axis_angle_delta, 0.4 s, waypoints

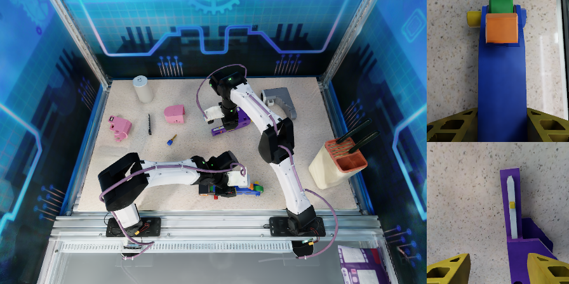R 403 -53 118, 5 4 -100, 96 27 6, 44. L 140 -74 53, 0 -51 -86, -100 1 0, 33. Camera -164 -8 951, 49 1 -87, 0 -100 -2

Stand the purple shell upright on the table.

right position: 1.3 0.9 0.0; rotation: -0.03 -0.57 0.82 7.1; gripper: 4.5
left position: -0.5 0.0 -0.1; rotation: -0.38 -0.37 -0.85 1.1; gripper: 1.9
